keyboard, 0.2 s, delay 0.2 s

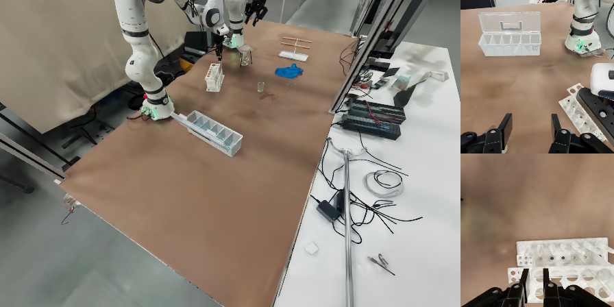R -96 676 1320, 0 100 0, -17 0 -99, 20. L 104 444 1260, -44 71 -55, -78 0 62, 50. Camera 845, -3 82 58, 100 3 0

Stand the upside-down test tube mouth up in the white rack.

R> d1 r40 s2 x20 L> x1
